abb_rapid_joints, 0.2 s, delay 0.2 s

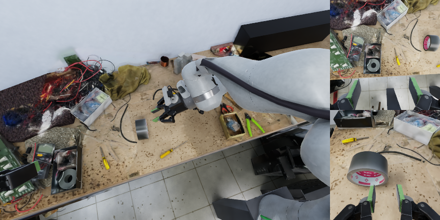R joints 31 30 -11 -120 97 126 -141, 534 30 85, 8 85 -53, 100 -10 -1, 41. L joints 5 -62 7 -160 1 126 10, 353 388 389, 47 -1 -88, 0 -100 1, 88. Camera 214 77 775, 43 -13 -89, -30 -96 0
T_ROB_R: MoveAbsJ [30.9,30.2,-11.0,-119.5,96.7,126.3,-141.3], vmax, fine, tool0;
T_ROB_R: g_MoveTo 41.3;
T_ROB_L: MoveAbsJ [4.8,-61.6,6.6,-160.2,1.1,125.9,10.0], vmax, fine, tool0;
T_ROB_L: g_MoveTo 87.6;

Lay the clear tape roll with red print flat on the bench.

T_ROB_R: MoveAbsJ [32.4,35.1,-8.0,-115.3,101.9,130.1,-142.4], vmax, fine, tool0;
T_ROB_R: g_MoveTo 42.3;
